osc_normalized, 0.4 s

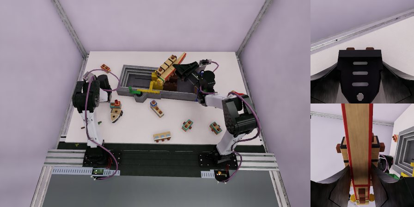R 434 -79 243, 76 63 13, 17 -1 -99, 31. L 449 476 20, 43 89 -17, 90 -43 1, 63. Camera -168 6 935, 48 2 -88, 2 -100 -2

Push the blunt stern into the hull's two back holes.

[0.000, 0.000, 0.000, 0.000, 0.000, 0.000, 1.00, -0.002, 0.006, 0.219, 0.005, 0.006, 0.013, 0.49]
